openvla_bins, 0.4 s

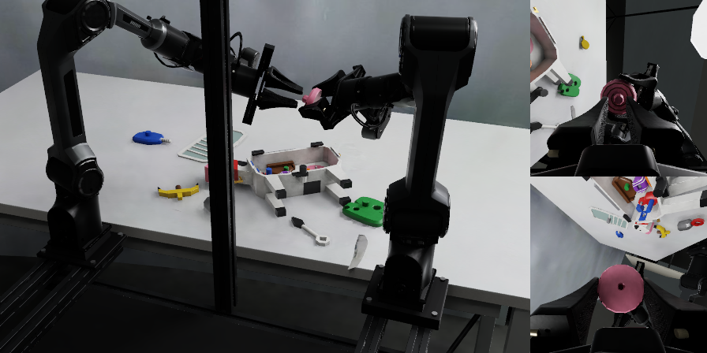R 92 -142 1328, -75 6 65, -44 70 -57, 57. L 54 -155 1334, 96 28 5, 27 -81 -52, 23. Camera 740, 0 -87 -49

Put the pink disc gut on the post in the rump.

128 128 128 128 128 128 40 136 131 129 128 128 128 61
